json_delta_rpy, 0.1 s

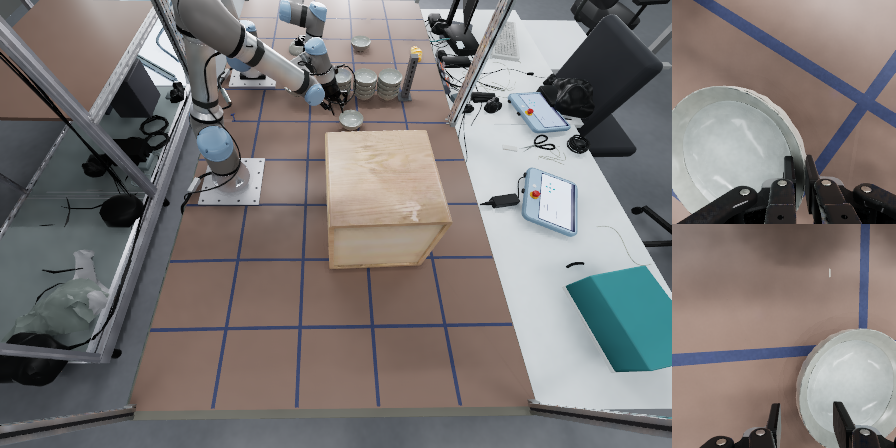R 452 -32 89, 30 0 -96, 96 1 30, 40. L 293 187 86, -25 -15 -96, 82 49 -29, 10. Camera 415 -1128 997, 2 48 -88, 100 -1 2

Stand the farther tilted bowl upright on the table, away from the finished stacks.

{"right": {"grip": 0.46}, "left": {"position": {"x": 0.3, "y": 0.3, "z": 0.2}, "grip": 0.00}}
